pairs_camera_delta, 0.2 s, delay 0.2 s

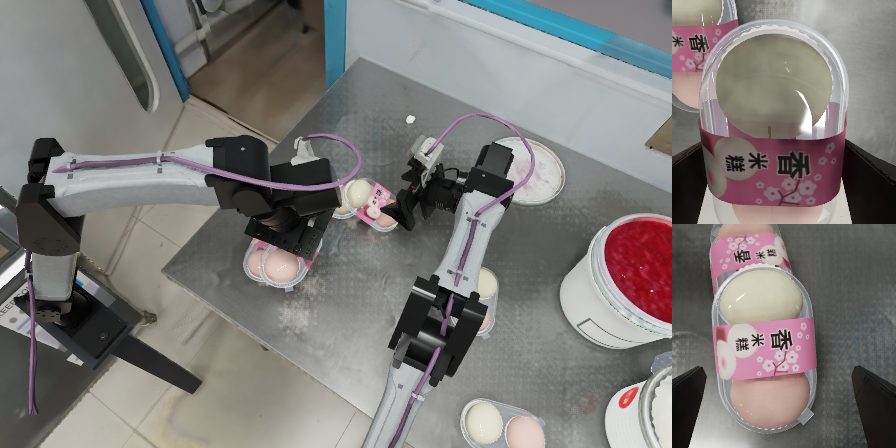R 120 -64 856, -79 -28 54, 53 -76 38, 87. L -78 35 746, 17 19 97, 90 36 -23, 74. Camera 823, 0 -49 -87

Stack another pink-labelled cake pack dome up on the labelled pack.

R: position x=-3 y=+0 z=-4 rotation rx=+0.3 ry=-1.2 rz=+0.3 | L: position x=+1 y=-10 z=+2 rotation rx=+3.9 ry=-0.6 rz=-0.9 grip=-6
